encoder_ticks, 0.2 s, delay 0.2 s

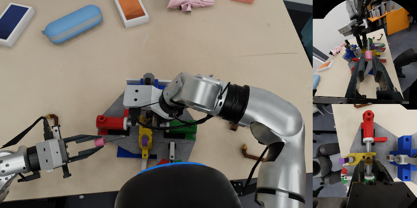R joints -96 -41 67 1 64 68 34, 289 13 132, 8 44 -90, 98 -18 0, 18. L joints -52 95 -81 -3 -65 -55 -47, 230 126 175, 22 -95 -20, -92 -14 -38, 16. Camera 37 23 696, 46 -5 -89, -11 -99 0
961,1586,2806,2056,2775,2822,2436,18,1460,3125,1121,2012,1311,1427,1510,16

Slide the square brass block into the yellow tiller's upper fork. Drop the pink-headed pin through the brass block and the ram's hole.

961,1592,2799,2064,2786,2841,2416,0,1460,3125,1121,2012,1311,1427,1510,0
